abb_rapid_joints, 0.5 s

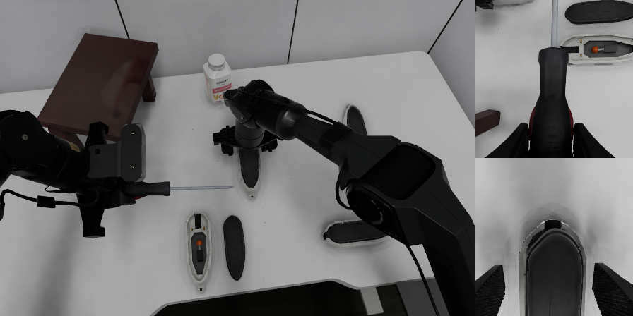R joints 34 139 -112 -9 59 39, 448 -40 39, 23 -1 -97, -2 -100 1, 64. L joints -16 82 -64 -16 61 84, 289 175 199, 19 -31 -93, -98 2 -20, 32. Camera 29 29 693, 52 -6 -86, -11 -99 0
T_ROB_R: MoveAbsJ [33.5,138.7,-111.9,-9.3,58.6,39.0], vmax, fine, tool0;
T_ROB_R: g_MoveTo 63.8;
T_ROB_L: MoveAbsJ [-15.9,82.0,-64.3,-15.5,60.8,84.3], vmax, fine, tool0;
T_ROB_L: g_MoveTo 32.1;

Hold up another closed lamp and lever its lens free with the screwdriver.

T_ROB_R: MoveAbsJ [33.7,138.7,-113.3,-9.8,58.4,38.7], vmax, fine, tool0;
T_ROB_L: g_MoveTo 18.0;
